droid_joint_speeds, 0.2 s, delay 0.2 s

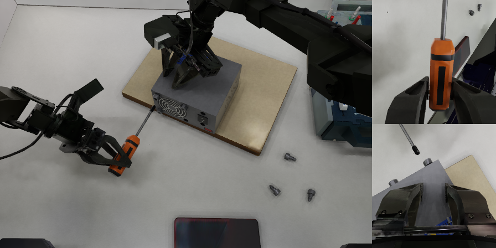R joints 26 42 -21 31 74 -107, 408 46 127, -26 44 -86, 83 56 3, 30. L joints 2 16 47 -54 62 65, 229 148 101, -22 -73 -65, -29 -59 75, 24. Camera 22 -6 677, 44 4 -89, 2 -100 -4

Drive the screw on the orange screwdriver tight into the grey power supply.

[0.00, 0.00, -0.01, -0.02, 0.01, 0.02, 0.57, -0.01, 0.02, -0.06, 0.01, 0.01, -0.04, 1.00]
